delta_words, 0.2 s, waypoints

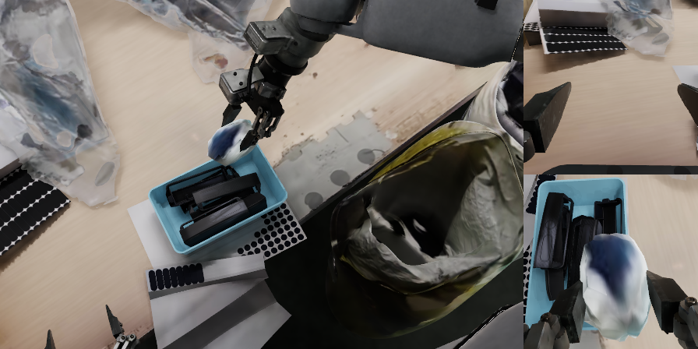R -48 828 440, -45 84 -29, -55 0 84, 51. L -277 853 142, -40 30 86, 91 1 42, 88. Camera 961, 0 91 41, 100 0 0

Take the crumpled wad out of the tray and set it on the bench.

R right 19 down 6 away 35 cw 1 close 41
